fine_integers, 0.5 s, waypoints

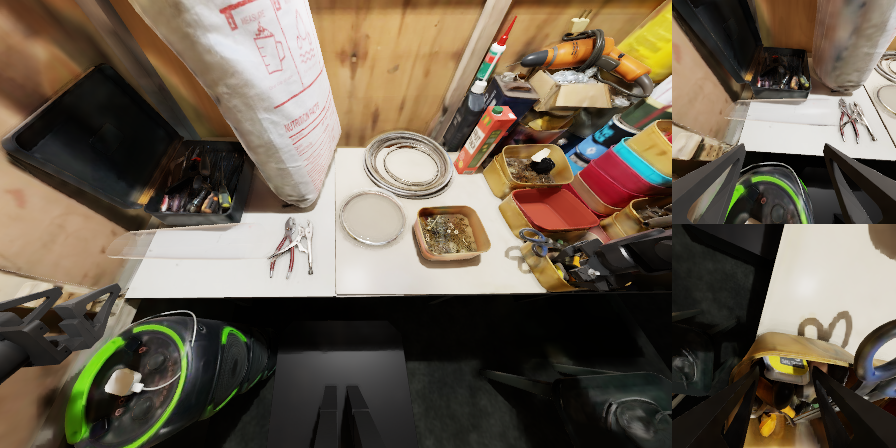R 372 -581 55, 6 11 -99, 94 33 9, 61. L 283 424 249, 83 5 -55, 6 -100 0, 88. Base. Camera 218 28 576, 50 -1 -87, -1 -100 0
37204,-58054,5522,-18013,-25455,-1899,6099,28346,42363,24905,-27398,-889,-14714,8796,0,0,0

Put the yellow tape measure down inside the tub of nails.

37207,-57921,5420,-18009,-25433,-1867,2925,28362,42378,24887,-27434,-924,-14710,8832,0,0,-8
